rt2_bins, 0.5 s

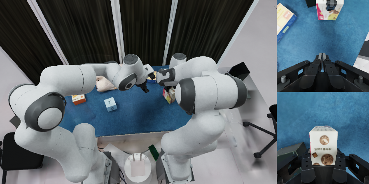R 440 -278 129, 0 -1 -100, -40 91 -1, 40. L 376 -81 239, 11 -23 -97, -90 -43 0, 1. Camera -198 -5 1105, 54 -3 -84, -7 -100 -1

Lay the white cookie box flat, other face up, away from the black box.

0 128 128 128 128 128 128 255 129 128 127 128 128 128 254
